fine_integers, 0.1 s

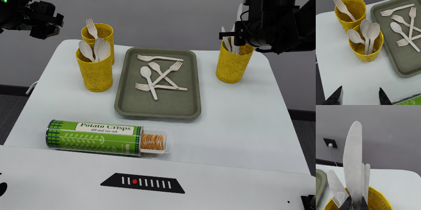R 462 -228 141, 85 14 -50, 16 -99 0, 10. L 263 209 246, 64 -23 -73, -34 -94 0, 35. Camera -166 -13 507, 68 0 -73, 4 -100 3
46190,-22764,14061,-26497,-2180,-15232,971,26344,20944,24590,27727,-4822,10848,3498

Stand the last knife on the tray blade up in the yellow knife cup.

46480,-22667,12997,-26539,-2281,-15024,0,26351,20946,24591,27727,-4830,10839,3584
